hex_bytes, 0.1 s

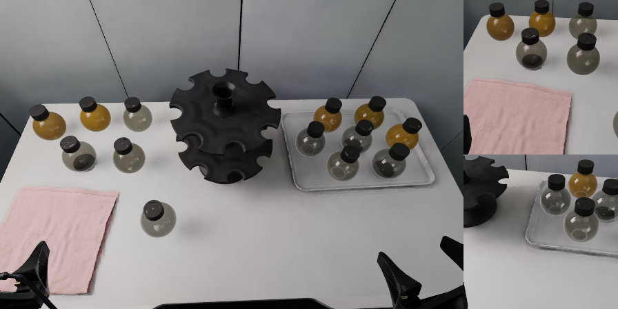R 281 432 111, -20 47 86, 97 0 23, 100. L -308 414 98, -14 46 88, 99 0 15, 100. Camera 687, 2 84 55, 100 -2 0

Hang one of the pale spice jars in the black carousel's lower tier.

8468308527E08018275BA82381E8467D38008175C4
